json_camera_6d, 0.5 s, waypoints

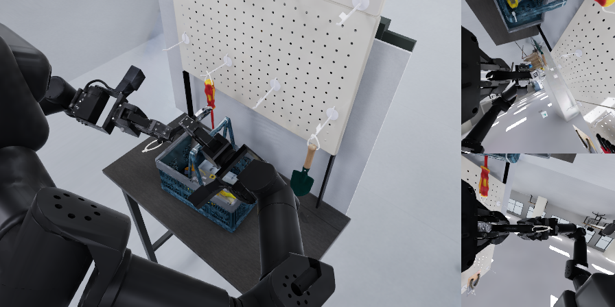R -100 -68 872, -72 -64 26, -9 -29 -95, 19. L -150 -46 869, 92 35 -20, -10 -29 -95, 21. Camera 1013, 0 -66 -75
{"right": {"position": [-0.100, -0.068, 0.872], "rotation": [-0.684, 0.714, -0.151, -0.092, -0.289, -0.953], "gripper": 0.019}, "left": {"position": [-0.150, -0.046, 0.869], "rotation": [0.388, -0.892, 0.233, -0.100, -0.292, -0.951], "gripper": 0.021}}

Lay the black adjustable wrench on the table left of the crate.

{"right": {"position": [-0.072, -0.045, 0.864], "rotation": [-0.701, 0.691, -0.178, -0.059, -0.305, -0.951], "gripper": 0.070}, "left": {"position": [-0.161, -0.050, 0.871], "rotation": [0.388, -0.892, 0.233, -0.100, -0.292, -0.951], "gripper": 0.000}}
